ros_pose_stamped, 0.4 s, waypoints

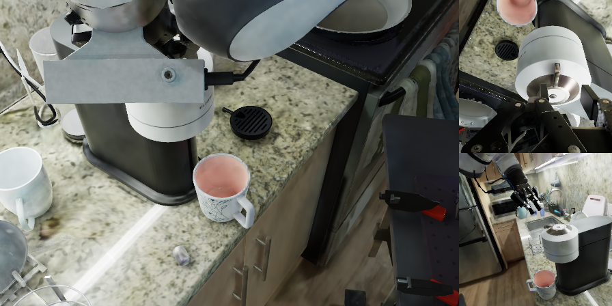R 579 11 379, 7 -49 -87, 99 14 0, 40. Camera 425 450 744, 9 -64 -76, -99 -13 0
pose: {position: {x: 0.5788, y: 0.0107, z: 0.3794}, orientation: {x: 0.636, y: 0.728, z: -0.168, w: 0.194}}
gripper: {position: 0.0399}

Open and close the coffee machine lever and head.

pose: {position: {x: 0.5787, y: 0.0106, z: 0.3764}, orientation: {x: 0.636, y: 0.728, z: -0.167, w: 0.195}}
gripper: {position: 0.0392}
